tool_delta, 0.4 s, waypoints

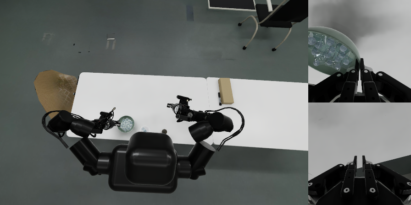R 165 1048 363, -10 86 50, -96 -21 17, 15. L -267 1138 251, 29 90 32, -94 21 27, 5. Camera 1212, 2 94 34, 100 -2 0

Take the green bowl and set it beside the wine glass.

R500500500500500500501 L552515504501502502495
